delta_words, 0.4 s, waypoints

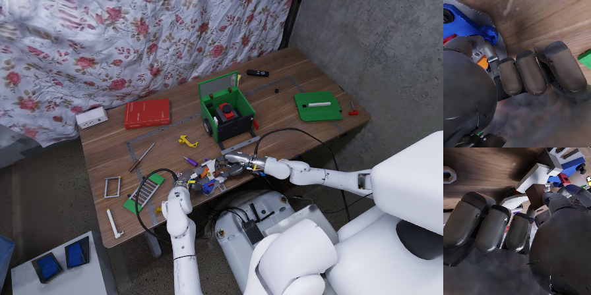R -18 912 408, -62 70 -34, 47 -1 -88, 15, tips -59 -149 229, -60 -175 228, -25 -142 141, -5 -144 132, 11 -151 128. L -97 932 357, 37 93 -7, -64 31 70, 0, tips -62 159 209, -64 169 214, -35 149 126, -22 154 116, -3 163 109. Camera 963, 0 86 51, 100 0 0

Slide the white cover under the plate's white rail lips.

R left 13 near 7 tipaway 0 close 15l500500500 L down 7 near 5 tipnear 1t500500500
